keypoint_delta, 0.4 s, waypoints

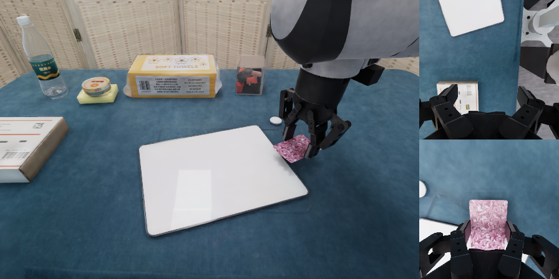R 181 296 340, -1 100 0, 48 1 -87, 49. L -250 41 236, 2 100 -4, -2 -4 -100, 85. Camera 342, 0 65 76, 100 0 0

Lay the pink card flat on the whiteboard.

R439500512511501483491500516
